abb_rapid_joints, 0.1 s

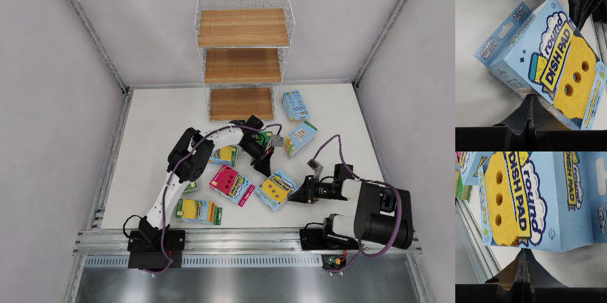R joints -14 75 13 -17 -64 -19, 151 -190 34, 29 85 -44, 33 -52 -79, 0. L joints -43 137 102 -39 63 32, 245 -114 39, -52 -74 -44, -79 20 59, 0. Camera -158 15 939, 49 3 -87, 0 -100 -4
T_ROB_R: MoveAbsJ [-14.4,75.1,13.2,-17.0,-64.2,-18.6], vmax, fine, tool0;
T_ROB_R: g_MoveTo 0.0;
T_ROB_L: MoveAbsJ [-43.0,137.4,102.0,-38.5,63.1,32.2], vmax, fine, tool0;
T_ROB_L: g_MoveTo 0.0;

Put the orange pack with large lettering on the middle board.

T_ROB_R: MoveAbsJ [-11.2,69.5,15.4,-17.7,-61.7,-16.1], vmax, fine, tool0;
T_ROB_L: MoveAbsJ [-43.8,133.0,97.1,-34.2,62.2,32.1], vmax, fine, tool0;
